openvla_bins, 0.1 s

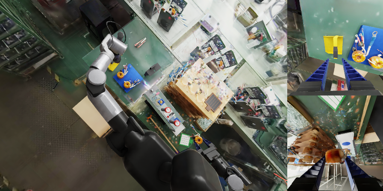R 401 329 842, -34 -51 79, -92 35 -17, 59. L -251 -287 919, -29 -2 96, 76 60 24, 45. Camera 1058, 16 -10 -98

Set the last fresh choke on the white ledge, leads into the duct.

126 130 135 128 130 128 99 128 128 128 128 128 128 113
